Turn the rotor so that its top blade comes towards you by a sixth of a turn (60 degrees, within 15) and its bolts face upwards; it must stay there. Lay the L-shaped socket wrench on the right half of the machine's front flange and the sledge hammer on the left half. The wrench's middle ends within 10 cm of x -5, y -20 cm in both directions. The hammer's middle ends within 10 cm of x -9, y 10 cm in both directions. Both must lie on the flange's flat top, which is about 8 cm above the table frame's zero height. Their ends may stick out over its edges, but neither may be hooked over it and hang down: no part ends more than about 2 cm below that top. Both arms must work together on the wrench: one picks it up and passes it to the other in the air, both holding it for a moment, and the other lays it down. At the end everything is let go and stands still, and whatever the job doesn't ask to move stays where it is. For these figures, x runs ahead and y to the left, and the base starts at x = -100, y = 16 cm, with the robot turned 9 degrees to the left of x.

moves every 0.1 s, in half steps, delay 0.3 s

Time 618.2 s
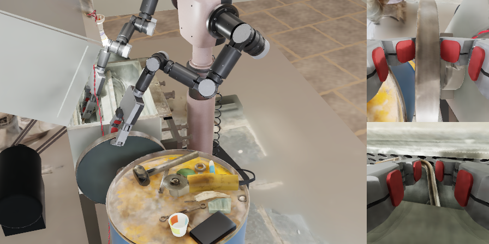C537 R362869749464589474467514593032e429770829 L418821637454588488475500597012e521755643 E490560

hold
R501500498
R501500496
R501502496
R502500494
R502500494
R501500496
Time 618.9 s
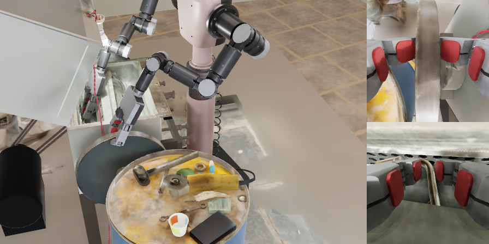C537 R362869749464589474468514593032e430770828 L418821637454588488475500597012e521755643 E490560

hold
hold
hold
hold
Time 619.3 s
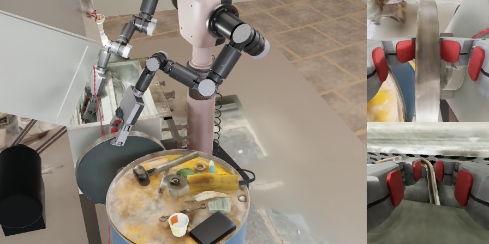C537 R363869748464589474468515593032e430770828 L418821637454588488475500597012e521755643 E490560

R499500502
R497502508
R497502508503500499500
R497502509
R496500507
R497502508502500501500
R497502508
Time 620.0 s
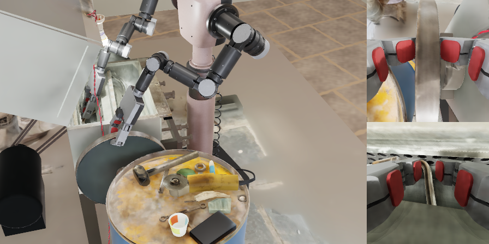C537 R362869749464590474468514594032e429770828 L418821637454588488475500597012e521755643 E490560

R497500508502500501500
R498500506
R499502504
R499502504502502501500
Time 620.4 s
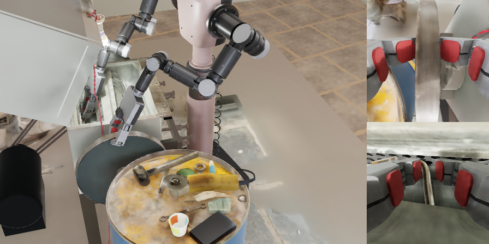C537 R362869750464590475468513594032e429770828 L418821637454588488475500597012e521755643 E490560

R498500506
R500502506
R498502506
R498502506
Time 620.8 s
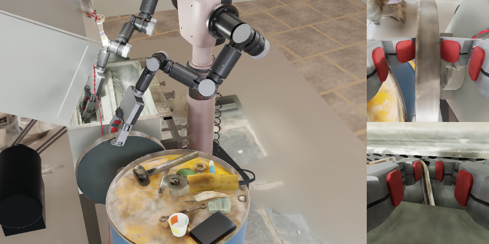C537 R361869751464590476468512594032e429770828 L418821637454588488475500597012e521755643 E490560

R498502506
R498502506502500501500
R500500506
R498500506
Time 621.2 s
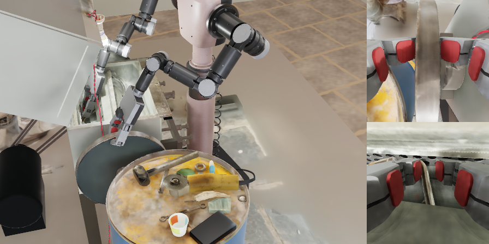C537 R361869751463590476469512594032e429770828 L418821637454588488475500597012e521755643 E490560

R499502504
hold
hold
hold
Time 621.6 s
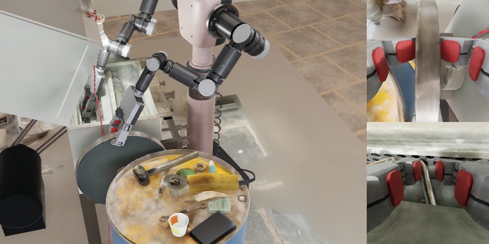C537 R361868752463590477469511594032e429770829 L418821637454588488475500597012e521755643 E490560

hold
R497502508504502501500
R495502513
R499500510504500501500
R498502512
R497500509502502501500
R496500511
